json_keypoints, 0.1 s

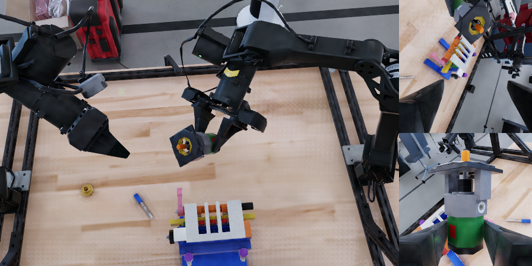R 17 -41 263, -78 48 -40, 62 71 -34, 40. L -18 117 350, -38 -67 -63, -56 -37 74, 75. Camera -271 -10 904, 44 -3 -90, -8 -100 -1
{"right": {"points": [110.6, -99.2, 311.4, -1.2, -62.4, 273.6, 35.7, -20.0, 253.1]}, "left": {"points": [27.5, 198.1, 425.2, -44.9, 99.4, 384.5, 8.1, 134.9, 314.5]}}

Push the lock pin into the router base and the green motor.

{"right": {"points": [128.8, -124.5, 327.1, 34.7, -63.0, 283.9, 48.4, -51.1, 275.6]}, "left": {"points": [30.3, 201.7, 404.5, -51.5, 116.7, 352.0, 23.3, 133.3, 295.3]}}
